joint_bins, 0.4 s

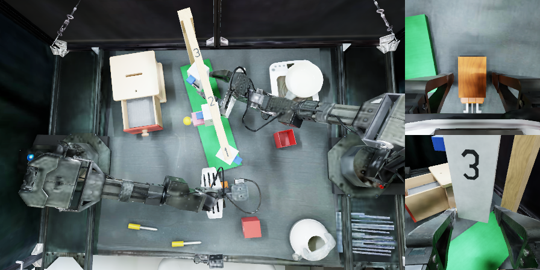R joints -29 21 31 -9 -46 6, 242 38 135, 36 92 -13, 93 -37 -1, 53. L joints -12 26 8 12 38 -30, -80 -10 13, 6 -30 -95, -99 -14 -1, 56. Camera 3 2 851, 11 5 -99, 1 -100 -5

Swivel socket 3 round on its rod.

128 129 128 128 128 128 136 128 128 129 128 127 128 220
